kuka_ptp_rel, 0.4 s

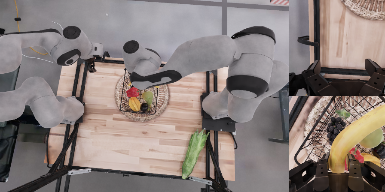R joints -11 12 -7 -129 11 137 79, 164 42 163, -11 0 -99, -88 -47 10, 30. L joints 28 -30 32 -169 24 140 -5, 261 285 183, 0 0 -100, -100 2 0, 85. Camera -143 2 1130, 20 -1 -98, -4 -100 0

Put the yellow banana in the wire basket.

R: PTP_REL {A1 0.14, A2 4.60, A3 0.11, A4 0.87, A5 0.74, A6 2.60, A7 1.15}
R: GRIP(4.4)
L: PTP_REL {A1 0.00, A2 0.00, A3 -0.07, A4 0.00, A5 0.00, A6 0.00, A7 0.00}
